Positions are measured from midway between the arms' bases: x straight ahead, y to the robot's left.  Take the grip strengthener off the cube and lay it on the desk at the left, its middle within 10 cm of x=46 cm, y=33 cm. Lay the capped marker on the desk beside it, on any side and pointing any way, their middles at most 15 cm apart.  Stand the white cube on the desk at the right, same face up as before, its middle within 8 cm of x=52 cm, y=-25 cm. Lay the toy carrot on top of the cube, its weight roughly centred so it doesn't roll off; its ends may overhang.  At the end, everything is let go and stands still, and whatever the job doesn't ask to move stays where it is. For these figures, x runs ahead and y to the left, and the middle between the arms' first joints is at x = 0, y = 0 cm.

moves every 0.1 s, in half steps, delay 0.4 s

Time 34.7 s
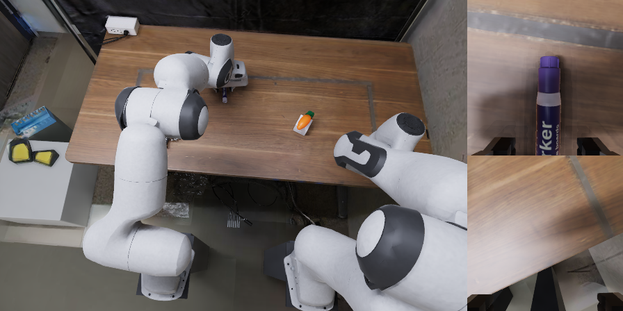C569 R607722327500600500587500452078e569595247 L491759425500600497600500508046e459644331

L503508512508504500460
L503508512506504500469
L503508510506504500482
L503508510506504500482
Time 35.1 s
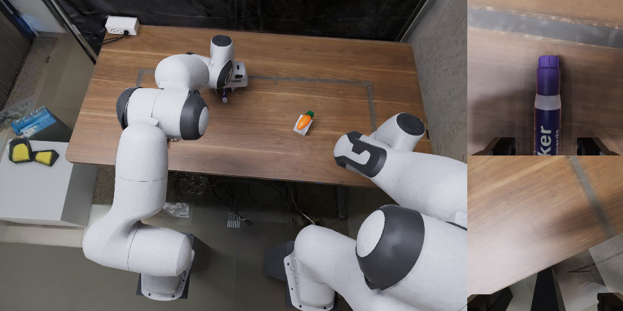C569 R607722327500600500587500452078e569595247 L491760425500600497600500508039e460645331

L503508510506504500482
L503508510506504500490
L503506510506504500490
L502480508506504500490
L500452506506504500490
L492430498504504500490
L483412487504504500490
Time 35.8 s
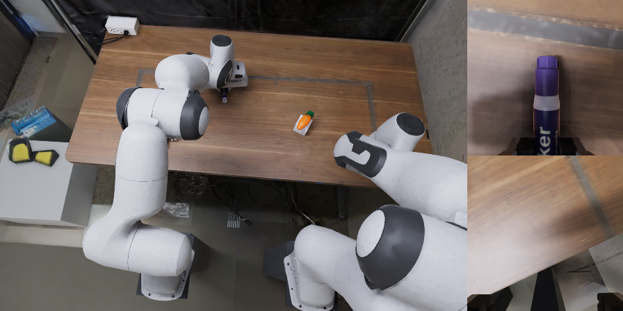C569 R607722327500600500587500452078e569595247 L491760425500600497600500508018e460645331

L475418473
L468432462
L470452457496506502490
L472468459496506500490
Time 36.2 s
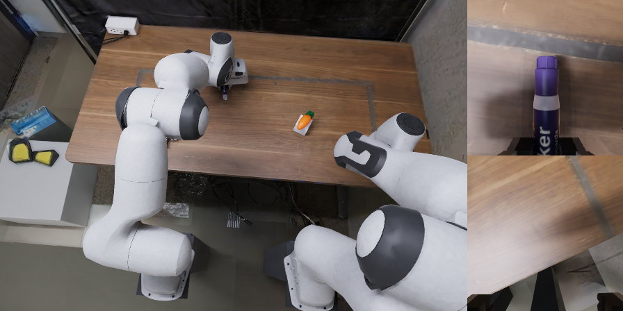C569 R607722327500600500587500452078e569595247 L491756427501600500600499508018e459643331

L480480465496504500490
L486486471
L491488474
L493490478
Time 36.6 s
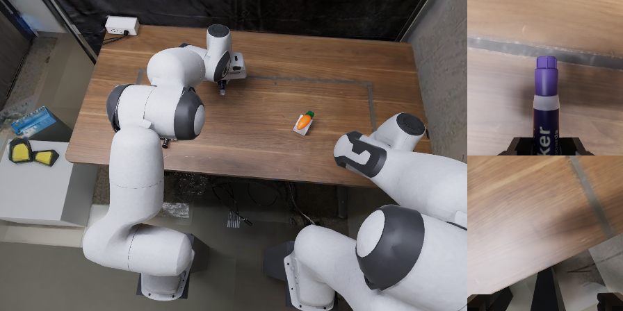C569 R607722327500600500587500452078e569595247 L488747426500600501600500508018e458636328

L493488480
L493488482
L493488482
L493488482
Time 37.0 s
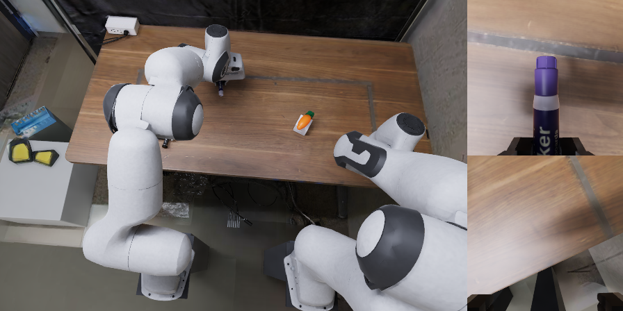C569 R607722327500600500587500452078e569595247 L487747425500600501600500508018e457635327

L493488482
L493488482
L493488482
L495488484
L497490488
L500494492
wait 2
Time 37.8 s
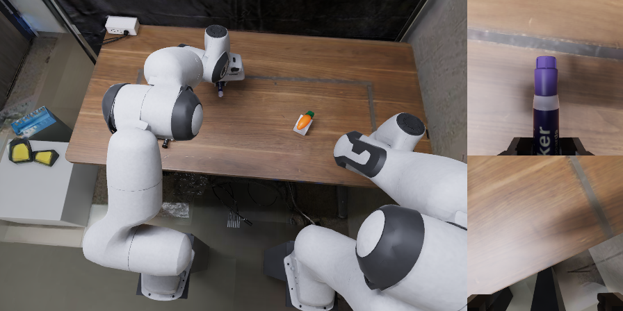C569 R607722327500600500587500452078e569595247 L487746423500600500600500507018e457634326

L504504504
L504506504
L504504506
L502504506
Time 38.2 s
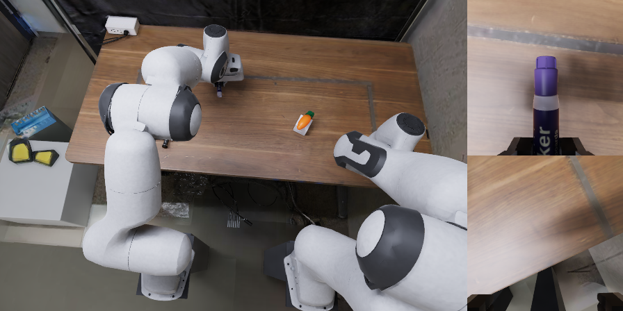C569 R607722327500600500587500452078e569595247 L486745422500600500600500506018e457632325

L502504506
L502504506
L504504506
L504504506
L504504506
L502504506
L502504506
L500506506
L500506506
L500506504
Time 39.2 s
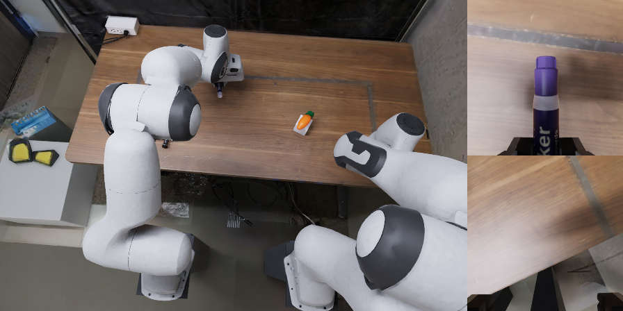C569 R607722327500600500587500452078e569595247 L486745422500600500600500506018e456631325

L502506504
L482506493500492500490
L463508480500482500490
L430508462500466500490
L405506443500454502490
L382498424500444502490
L371492410500438504490
L369488405500434504490
L369488401500432504490
L387500410500434502490
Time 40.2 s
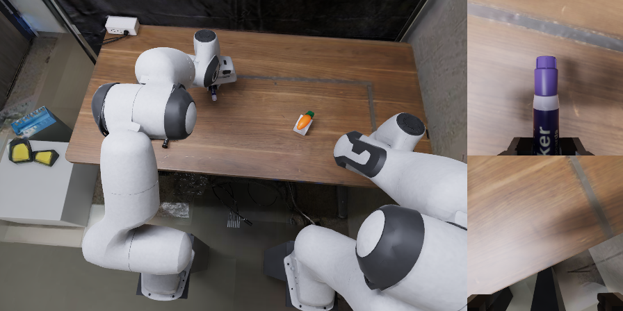C569 R607722327500600500587500452078e569595247 L477748418502600500598499520018e454629324

L404510419500438502490
L435526437500456502490
L456536454500472502490
L479538471500484502490
